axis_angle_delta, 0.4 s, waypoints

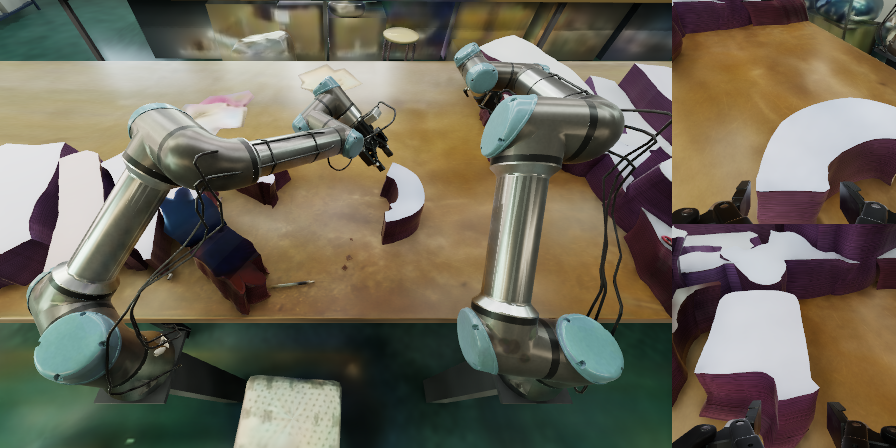R 768 -623 155, -20 -67 -71, -96 29 0, 57. L 601 -176 131, -32 -67 -67, -90 43 0, 75. Camera -112 -2 762, 58 0 -81, 0 -100 0

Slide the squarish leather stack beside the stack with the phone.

right position: 0.0 -0.1 0.0; rotation: -0.17 -0.25 0.95 0.8
left position: 0.2 0.0 1.4; rotation: -0.88 -0.35 0.33 0.3; gripper: 7.5
